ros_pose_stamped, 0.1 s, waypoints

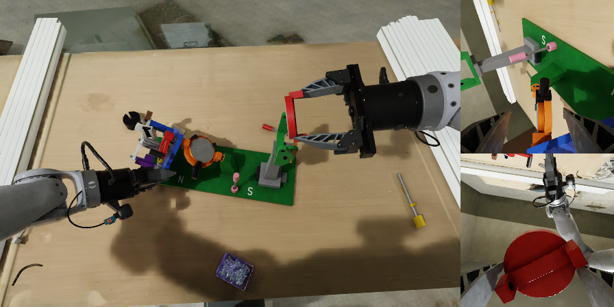R 338 -103 407, 4 98 -21, -99 1 -15, 66. L 367 149 150, 32 -84 -43, 12 49 -86, 49. Camera 101 15 757, 46 -2 -89, -5 -100 0
right_pose: {position: {x: 0.3378, y: -0.1029, z: 0.4070}, orientation: {x: -0.580, y: 0.519, z: 0.397, w: 0.486}}
right_gripper: {position: 0.0656}
left_pose: {position: {x: 0.3667, y: 0.1491, z: 0.1498}, orientation: {x: -0.031, y: 0.845, z: -0.505, w: 0.171}}
left_gripper: {position: 0.0488}

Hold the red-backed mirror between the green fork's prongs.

right_pose: {position: {x: 0.3745, y: -0.0365, z: 0.3687}, orientation: {x: -0.665, y: 0.491, z: 0.339, w: 0.449}}
right_gripper: {position: 0.0244}
left_pose: {position: {x: 0.3669, y: 0.1491, z: 0.1502}, orientation: {x: -0.030, y: 0.846, z: -0.505, w: 0.167}}
left_gripper: {position: 0.0498}
